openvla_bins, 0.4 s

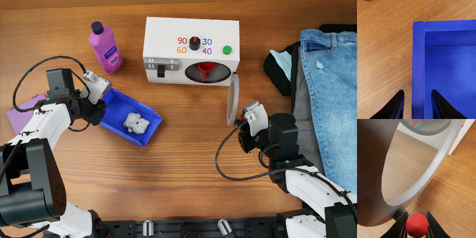R 181 5 876, -40 -46 79, 87 -47 16, 16. L -236 -41 916, 25 -10 96, 86 47 -18, 25. Camera 894, 0 -33 -95

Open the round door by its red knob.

144 123 130 129 127 126 0 128 128 128 128 128 128 73
